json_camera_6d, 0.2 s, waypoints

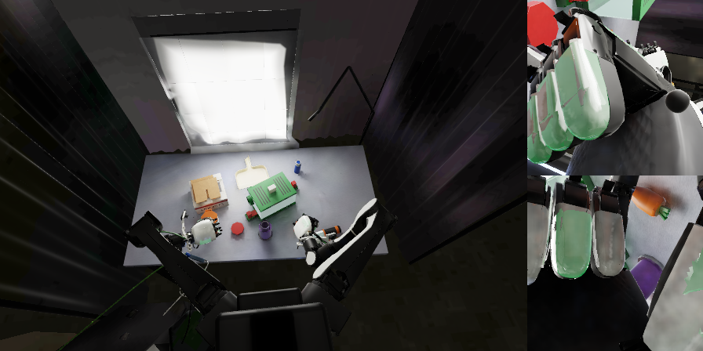R 227 260 1271, 6 52 85, 43 76 -49, 45, tips 47 106 71, 48 37 75, 23 73 8, 36 71 -7, 49 71 -22. L -241 251 1257, 21 40 89, 92 -38 -5, 33, tips 27 -102 76, 27 -42 79, 18 -73 13, 35 -70 1, 50 -70 -13. Camera 1280, -2 -51 -86
{"right": {"position": [0.227, 0.260, 1.271], "rotation": [0.900, -0.395, 0.183, 0.432, 0.757, -0.491], "gripper": 0.045, "thumb": [0.047, 0.106, 0.071], "index": [0.048, 0.037, 0.075], "middle": [0.023, 0.073, 0.008], "ring": [0.036, 0.071, -0.007], "little": [0.049, 0.071, -0.022]}, "left": {"position": [-0.241, 0.251, 1.257], "rotation": [-0.322, -0.835, 0.447, 0.923, -0.381, -0.048], "gripper": 0.033, "thumb": [0.027, -0.102, 0.076], "index": [0.027, -0.042, 0.079], "middle": [0.018, -0.073, 0.013], "ring": [0.035, -0.070, 0.001], "little": [0.050, -0.070, -0.013]}}

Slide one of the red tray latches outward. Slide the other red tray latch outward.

{"right": {"position": [0.221, 0.251, 1.265], "rotation": [0.901, -0.383, 0.204, 0.433, 0.757, -0.489], "gripper": 0.052, "thumb": [0.047, 0.106, 0.071], "index": [0.048, 0.037, 0.074], "middle": [0.023, 0.073, 0.008], "ring": [0.036, 0.071, -0.007], "little": [0.049, 0.071, -0.022]}, "left": {"position": [-0.241, 0.250, 1.249], "rotation": [-0.343, -0.824, 0.452, 0.914, -0.403, -0.040], "gripper": 0.038, "thumb": [0.027, -0.102, 0.076], "index": [0.027, -0.043, 0.079], "middle": [0.018, -0.073, 0.013], "ring": [0.035, -0.070, 0.001], "little": [0.050, -0.070, -0.013]}}
